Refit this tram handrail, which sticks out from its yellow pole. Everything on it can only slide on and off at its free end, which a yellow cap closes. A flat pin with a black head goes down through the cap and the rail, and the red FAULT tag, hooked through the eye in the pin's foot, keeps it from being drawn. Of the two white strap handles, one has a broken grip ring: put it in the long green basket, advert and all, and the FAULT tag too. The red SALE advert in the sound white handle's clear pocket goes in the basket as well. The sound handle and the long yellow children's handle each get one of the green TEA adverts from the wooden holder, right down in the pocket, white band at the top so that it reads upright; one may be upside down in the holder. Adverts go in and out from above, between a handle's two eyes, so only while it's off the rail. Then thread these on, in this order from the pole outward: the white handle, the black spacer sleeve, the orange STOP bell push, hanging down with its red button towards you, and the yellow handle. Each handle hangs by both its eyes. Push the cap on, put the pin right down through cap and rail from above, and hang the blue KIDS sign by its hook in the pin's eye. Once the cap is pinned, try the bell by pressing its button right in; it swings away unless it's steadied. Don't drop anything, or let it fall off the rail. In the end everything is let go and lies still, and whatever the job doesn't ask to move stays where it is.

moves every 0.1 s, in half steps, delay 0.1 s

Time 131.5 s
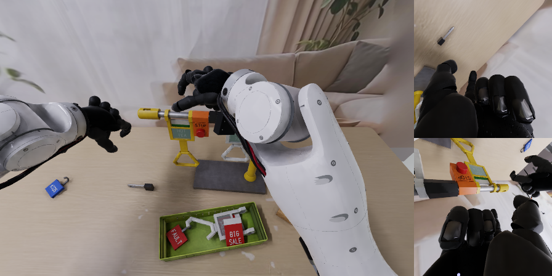C546 R487566343414550508491500400043e560589248 L440603340503600501509499600040e385553240

L552640483500500530500e555576531
L547642484500500530500e564578528
L542628483498498524495
L535614485498498521495
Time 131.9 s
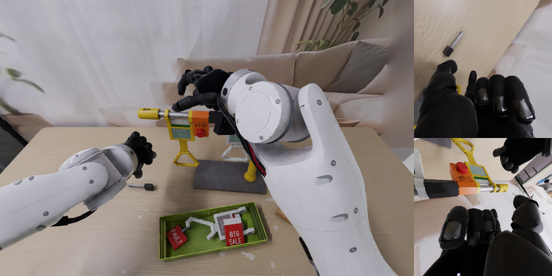C546 R487566343414550508491500400043e560589248 L450629337483598502510499599037e395565246

L520582492501498518500
L513564494499498514500
L501532499501498507500
L494512500
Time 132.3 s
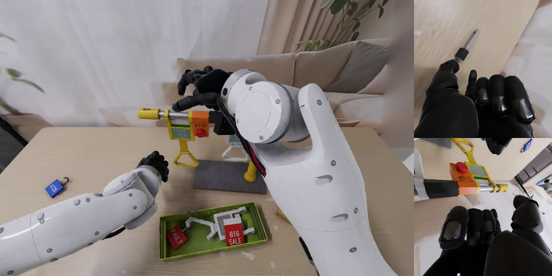C546 R487566343414550508491500400043e560589248 L455641336474596503510500599035e403572249

L489502502
L490502504
L491502502
L491502502
L493500501
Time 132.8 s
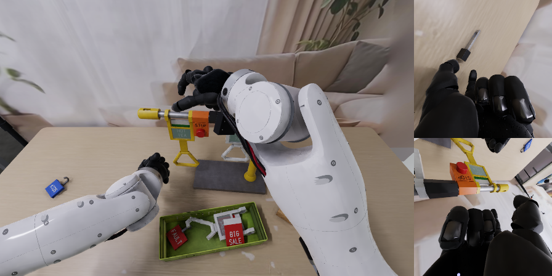C546 R487566343414550508491500400043e560589248 L454642336473596503510500600035e403572249

L494500503
hold
hold
hold
